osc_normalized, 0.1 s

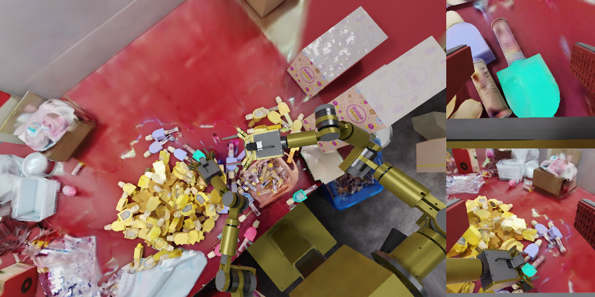R 656 -13 418, 50 79 -35, 85 -53 1, 82. L 763 80 55, 73 -2 -68, -16 -98 -14, 77. Camera 603 42 1304, 8 -6 -100, -64 -77 0

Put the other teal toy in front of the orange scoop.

[0.000, 0.000, 0.000, 0.000, 0.000, 0.000, -1.00, 0.000, 0.000, -0.010, 0.000, 0.000, 0.000, -0.85]
